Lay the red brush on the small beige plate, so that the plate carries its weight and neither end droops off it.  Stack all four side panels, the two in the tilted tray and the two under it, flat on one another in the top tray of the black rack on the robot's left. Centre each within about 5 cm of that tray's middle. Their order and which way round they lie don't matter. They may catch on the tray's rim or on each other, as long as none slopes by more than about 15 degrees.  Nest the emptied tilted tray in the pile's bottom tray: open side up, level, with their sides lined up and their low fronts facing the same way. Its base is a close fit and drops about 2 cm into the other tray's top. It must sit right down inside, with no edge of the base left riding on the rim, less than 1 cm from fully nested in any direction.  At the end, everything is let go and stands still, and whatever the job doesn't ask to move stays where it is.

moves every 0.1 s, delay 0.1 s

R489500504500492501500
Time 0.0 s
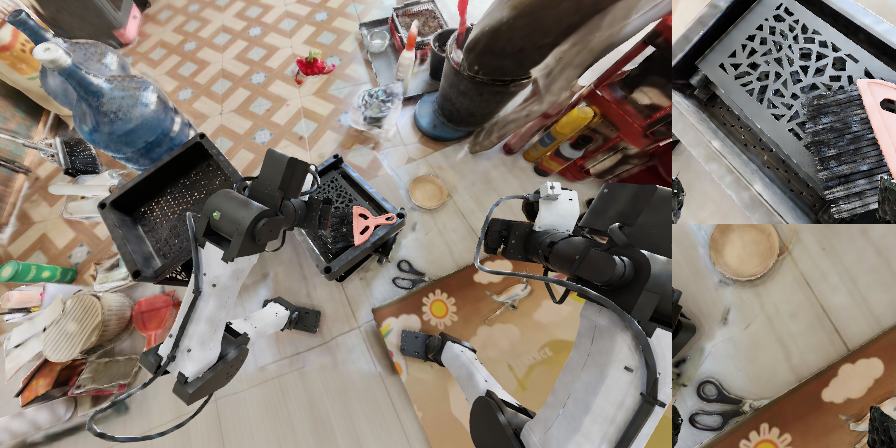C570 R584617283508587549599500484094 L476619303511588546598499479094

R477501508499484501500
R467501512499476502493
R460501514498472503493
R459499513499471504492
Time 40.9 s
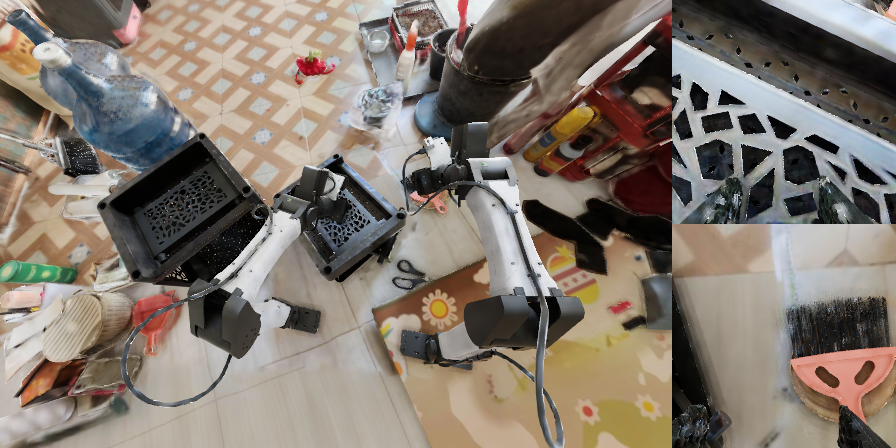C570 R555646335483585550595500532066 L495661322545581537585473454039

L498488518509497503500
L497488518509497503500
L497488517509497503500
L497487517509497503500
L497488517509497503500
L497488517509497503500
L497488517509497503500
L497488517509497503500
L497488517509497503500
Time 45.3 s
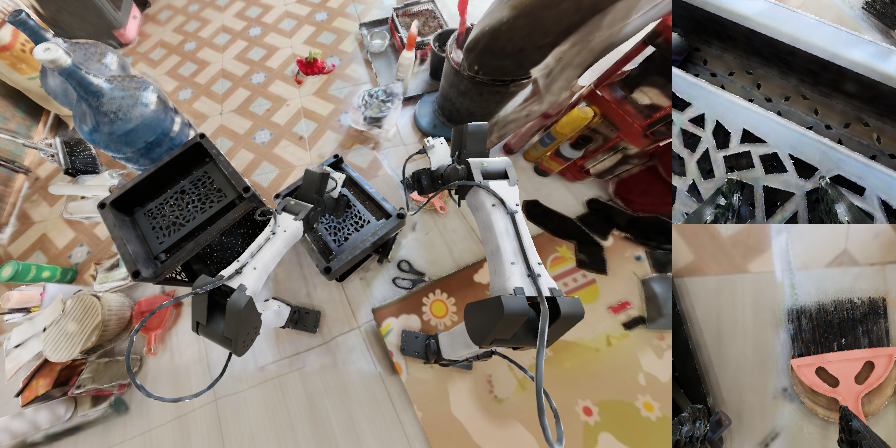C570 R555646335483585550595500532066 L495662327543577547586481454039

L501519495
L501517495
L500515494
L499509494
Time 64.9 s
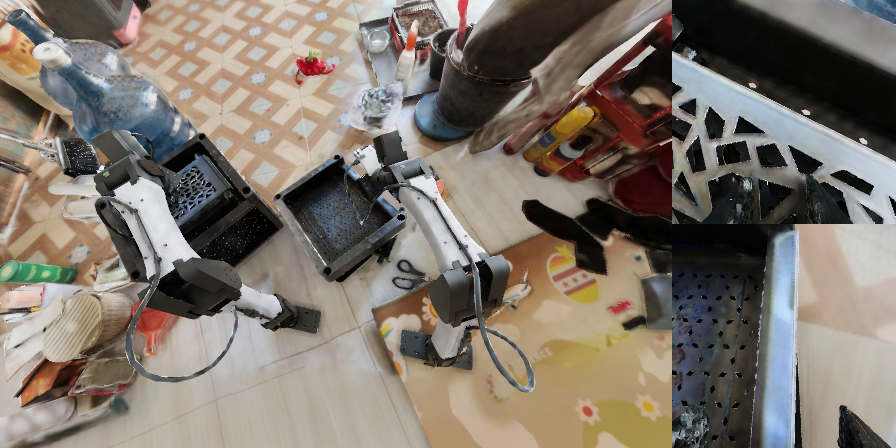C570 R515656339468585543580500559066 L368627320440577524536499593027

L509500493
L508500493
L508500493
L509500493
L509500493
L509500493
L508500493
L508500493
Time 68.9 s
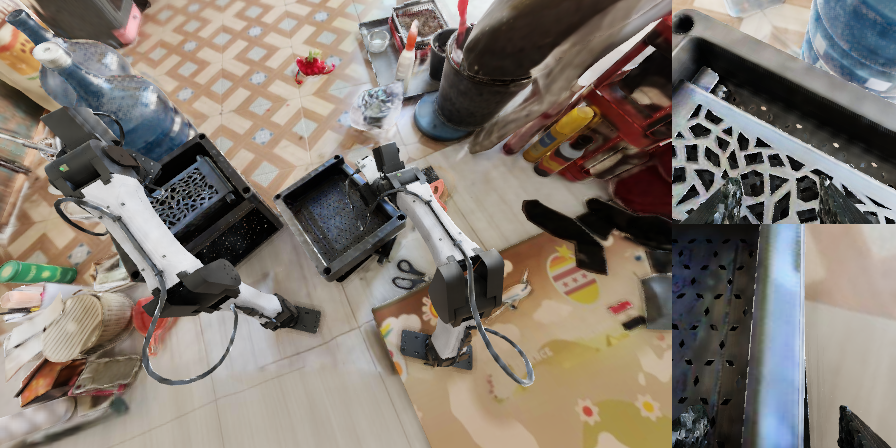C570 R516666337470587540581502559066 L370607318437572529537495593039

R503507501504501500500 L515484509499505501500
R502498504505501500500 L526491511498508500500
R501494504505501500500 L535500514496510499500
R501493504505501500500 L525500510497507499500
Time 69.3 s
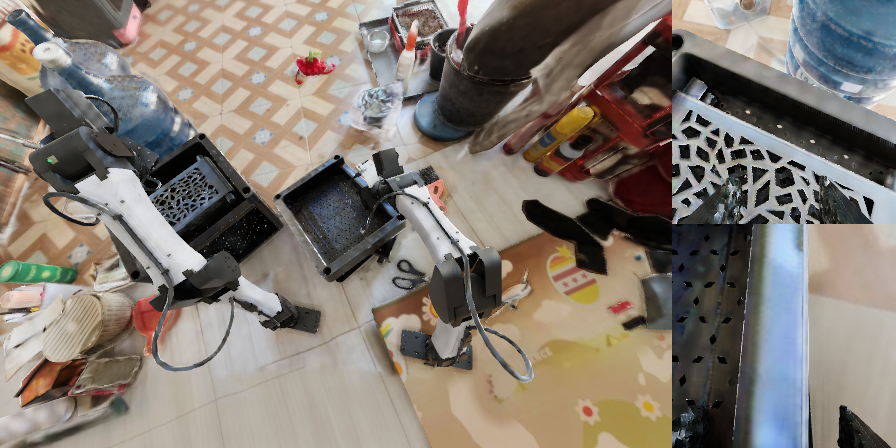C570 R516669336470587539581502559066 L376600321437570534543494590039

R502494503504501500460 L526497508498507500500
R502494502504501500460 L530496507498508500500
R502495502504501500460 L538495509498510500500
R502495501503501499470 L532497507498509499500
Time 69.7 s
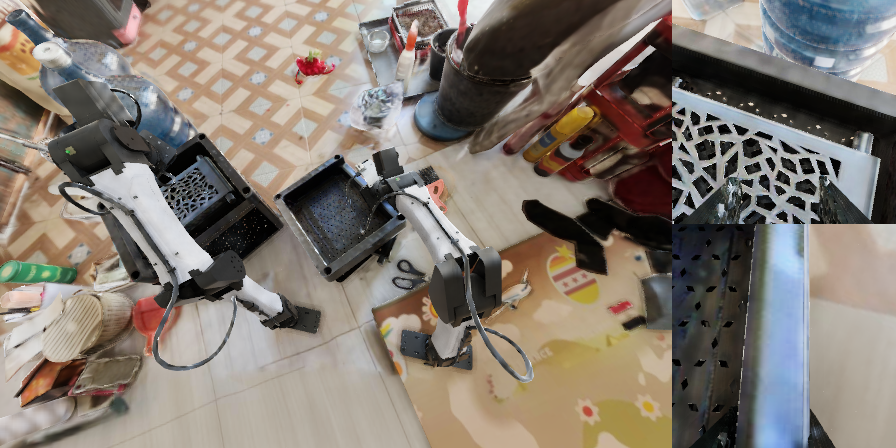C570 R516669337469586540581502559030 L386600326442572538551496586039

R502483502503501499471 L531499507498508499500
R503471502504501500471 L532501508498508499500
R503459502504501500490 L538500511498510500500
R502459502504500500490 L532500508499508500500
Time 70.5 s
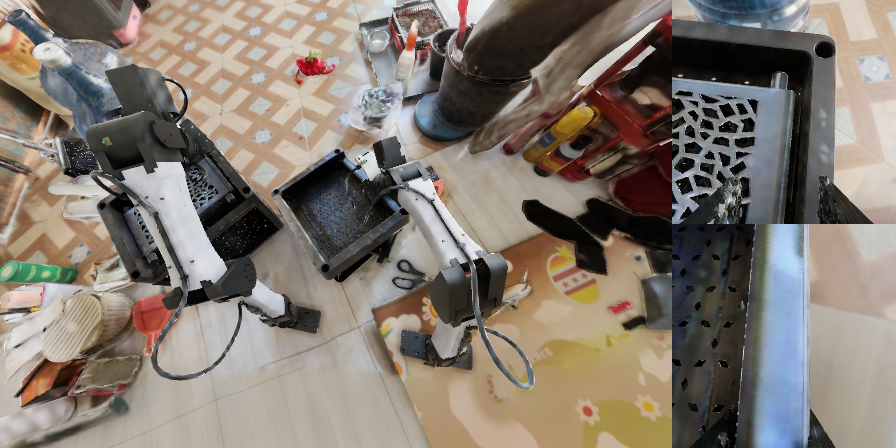C570 R516659337471587540582500558030 L409599332452573549570497572039

R504457497503501502490 L531510505496507499500
R509458494502502501490 L531514502495507498500
R513450495504503502490 L537516502494509498500
R513456498505503502490 L530512502496507498500
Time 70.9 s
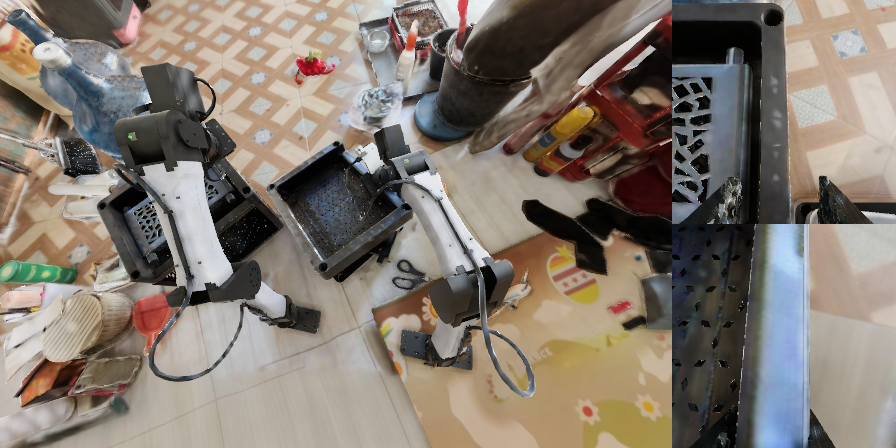C570 R517650337472587540582500558030 L421602334459575551578500563039

R525465496505506502490 L530513500497507499500
R534470492505508502490 L532516499498507499500
R543469490507510502490 L538517501500509499500
R535467490508509502490 L530508507504506499500
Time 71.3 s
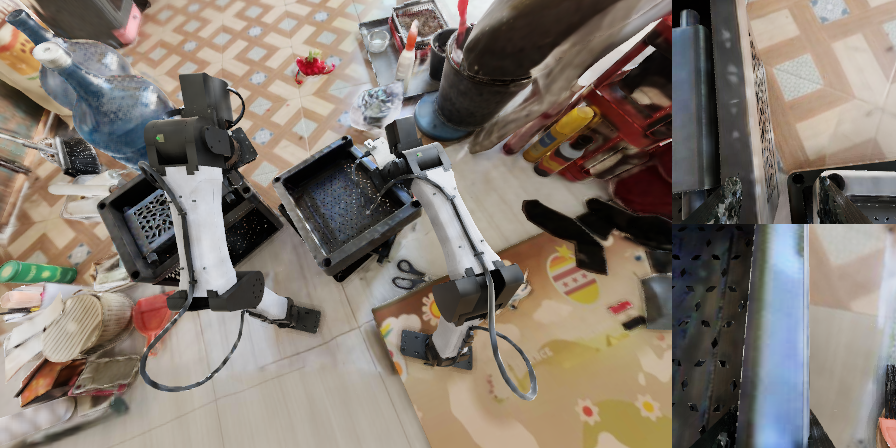C570 R524647336474588540585501553030 L433607332465579550585504553039

R534464492510509503490 L515501511506502498500
R534465493512509503490 L503497513506498498500
R540470491511511504490 L499497511505497498500
R533470495511509504490 L499498510504497498500
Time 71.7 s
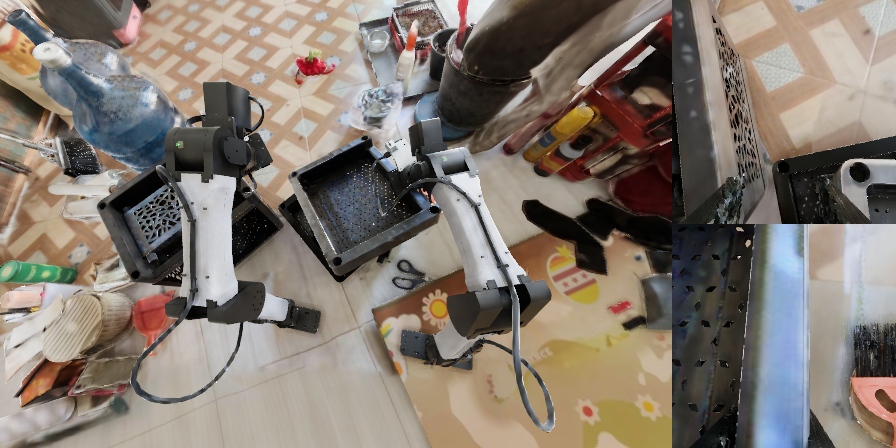C570 R537646333479588542589500545030 L439609332469579553588504547039

R534468499513510503490 L499498509504497498500
R534468499514510503490 L499499509504497498500
R538470495513511503490 L499499510504497498500
R532469497513509503490 L499499509504497498500
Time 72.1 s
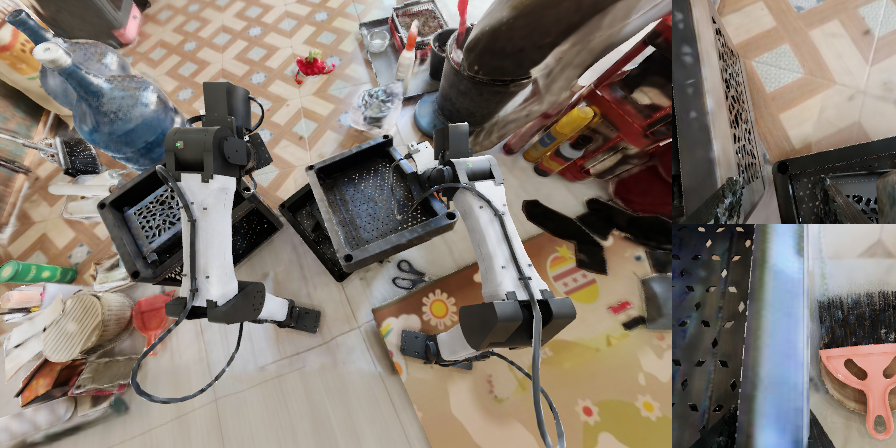C570 R549646330483588545594500535030 L439609332469579553588503547039

R533468499513509503490 L499499509504497498500
R533469498514509503490 L499499509504497498500
R537471495513510503490 L498499508504497498500
R530471496513508502490 L498499508504497499500
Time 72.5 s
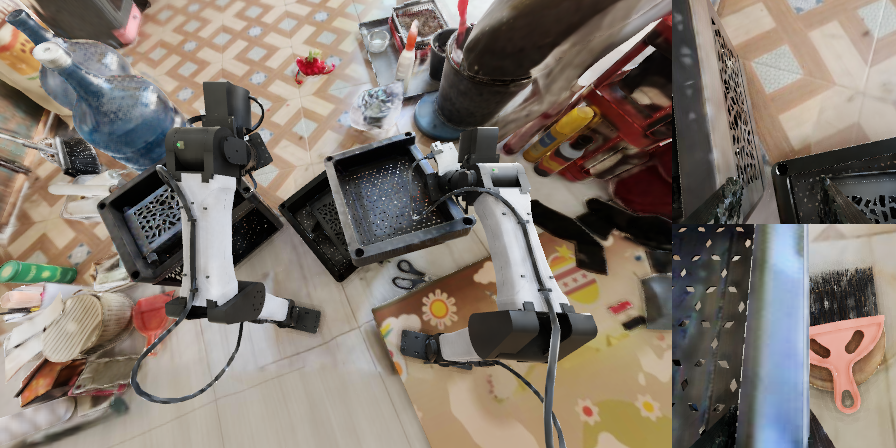C570 R562645328489587548597499525030 L439609332469579553588503547039

R529470497514508502490 L499499508503497499500
R530470497514508502490 L498498508503497498500
R536471495514509502490 L498498509504497498500
R530471498513507502490 L498498509504497499500
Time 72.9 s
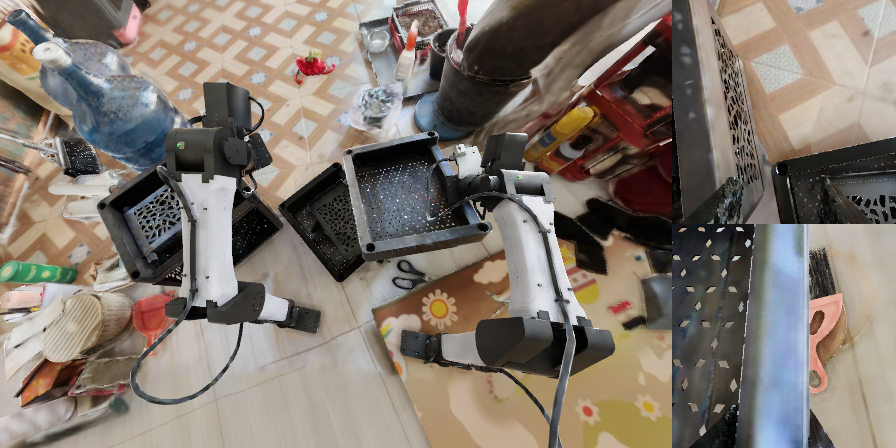C570 R574645326494586550599499514030 L439609332469579553588503547039

R530471497514507502490 L499498509504497499500
R528473496514507501490 L498498509503497498500
R533474493514508501490 L498498508503497498500
R526472495514506501490 L498498508503497498500
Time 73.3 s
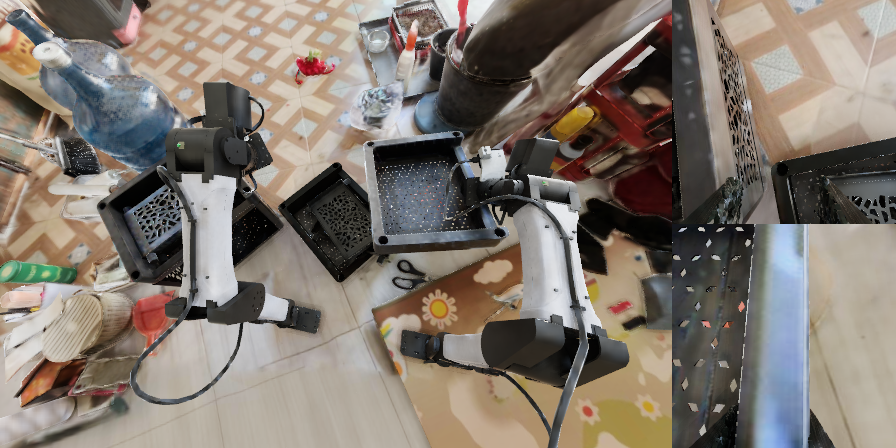C570 R586645323499585552600499503030 L439609332469579553588503547039

R528472496514506500490 L499498508503497498500
R528474495515506500490 L498498508503497499500
R532476492515507499490 L499498508503497498500
R526475494514506499490 L498498508503497498500
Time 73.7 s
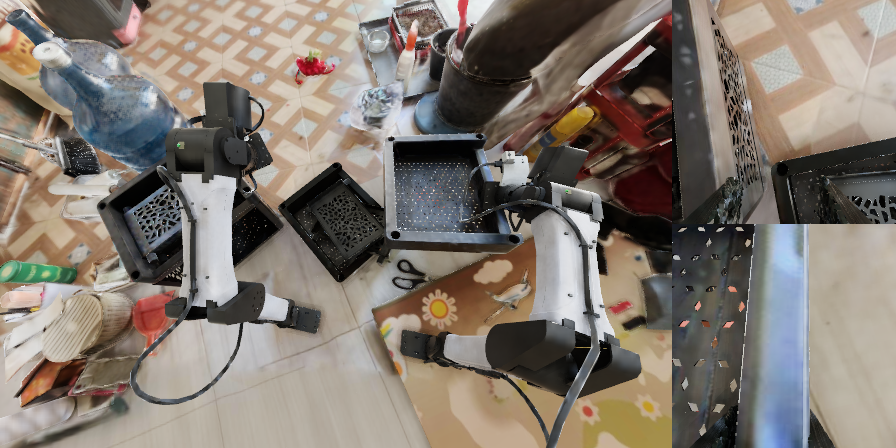C570 R599647319505584553600500491030 L439609332469579553588503547039

R527474494514506498490 L498498508503497499500
R528474494515506497490 L499498508503497499500
R533478490515507497490 L498498508503497498500
R527477492514506497490 L498498508503497498500
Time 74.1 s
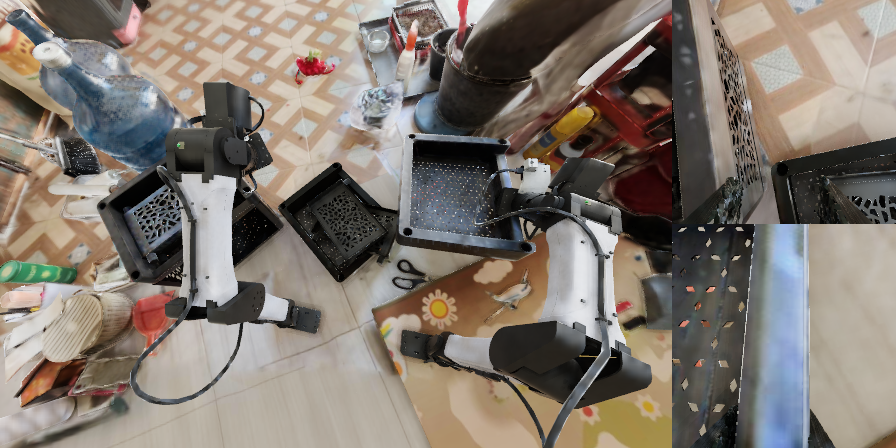C570 R608648315510584554598500482030 L439609332469579553588503547039

R528476493514506496490 L498498508503497498500
R527476493515506495490 L499498508503497499500
R532479490515507495490 L499498508503497498500
R526477492514505495490 L499498508503497499500
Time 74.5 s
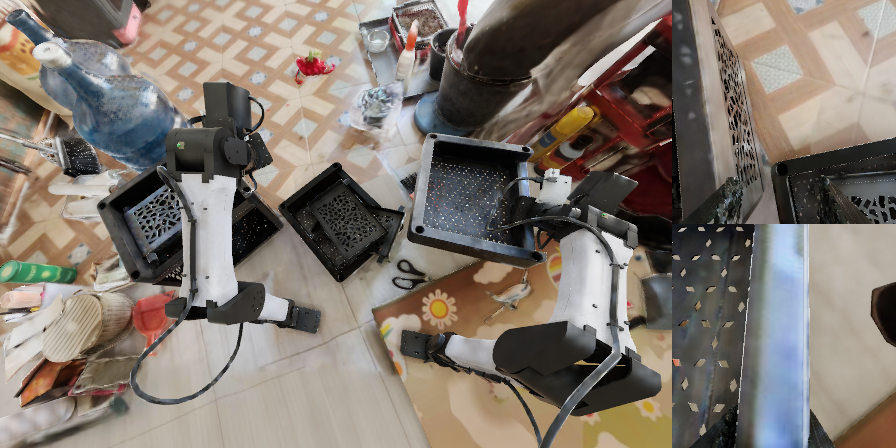C570 R619651310516583554596500472030 L439609332469579553588503548039

R529476492514506494490 L498498508503497499500
R529477493514506494490 L499498508503497499500
R532480491514507494490 L499498508503498499500
R527480493513506494490 L498498508503498499500
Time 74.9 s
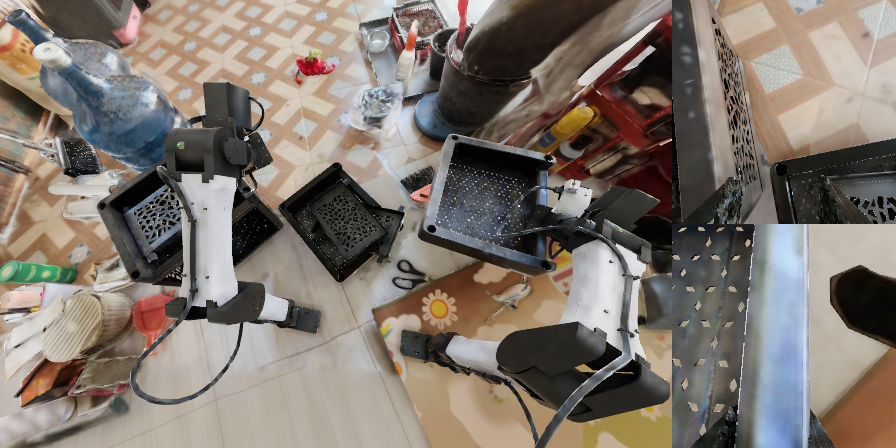C570 R629653304522581554593500462030 L439609332469579553588502548039

R525479495513505494490 L499498508503498499500
R521480499512503494490 L499498508503498499500
R519481500512503495490 L499498508503498499500
R518483500511503495490 L499498508503498499500
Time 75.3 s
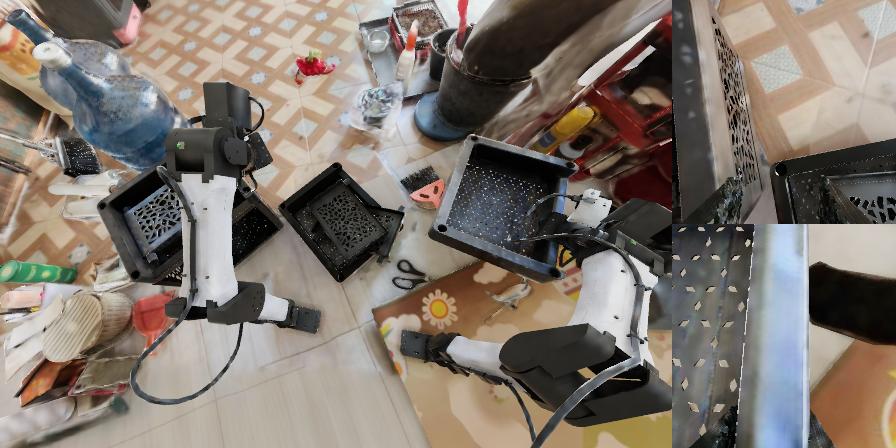C570 R637654300528579554589499455030 L439609332469579553588502548039

R514485501510502496490 L498498508503498499500
R511486503510501496490 L499499508502498500500
R510487504509501497490 L499499506
R510488504509501497490 L498500506
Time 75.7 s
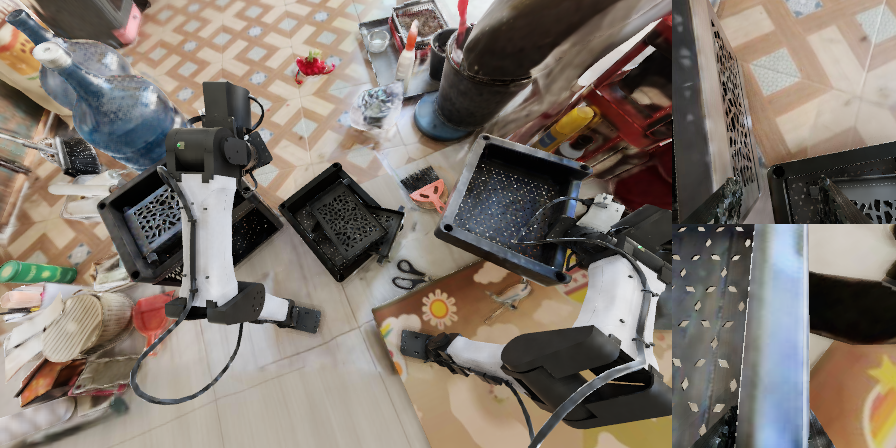C570 R641653297532578555587499451030 L439608333469578554587501549039

R510489504509501497490 L499500506
R511490504509501497490 L499501506
R509490505509501497490 L499501506
R506489507508500497490 L499502505
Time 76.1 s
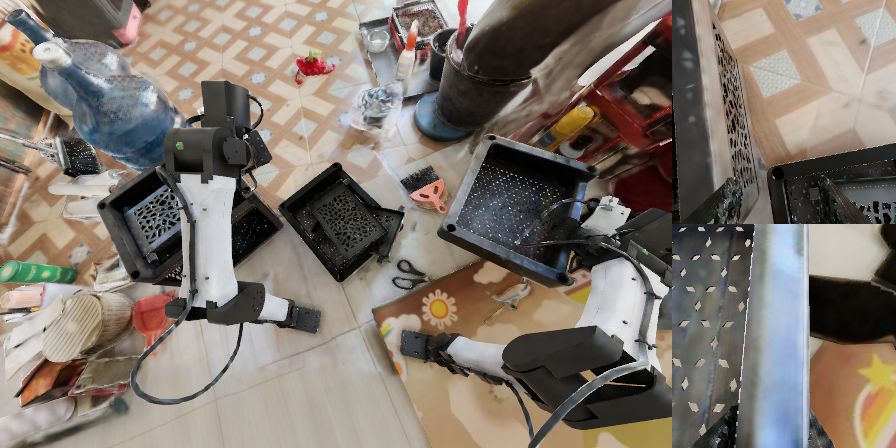C570 R644653296533577555586499449030 L439608333468578555587501549039

R503489508508499498490 L499503505
R503488508508499498490 L499503505
R503488508508499498490 L499502505
R503487508508499497490 L499503506
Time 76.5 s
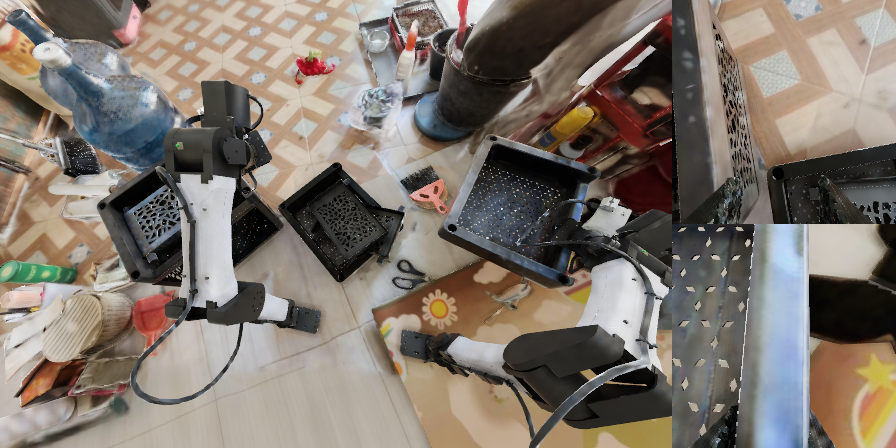C570 R644654296533577554586499449030 L439608333468578555587501549039

R503486508508499497490 L499503506
R503486508508499497490 L499502505
R503486508508499497490 L499502505
R503486508508499497490 L499503505
R503486508508499497490 L499502506
R503487507508499497490 L499503505
R502489505506500498490 L499502505
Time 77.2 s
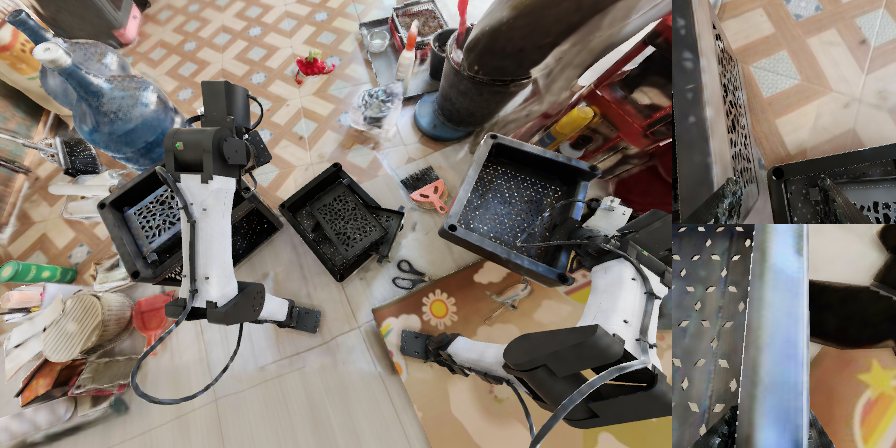C570 R645653297533575557587500450030 L439608333468578555587501549039

R501490503504500498490 L499503506
R501490502503501499490 L499503505
R500491501503501499490 L499502505
R500491501503501499490 L499503505
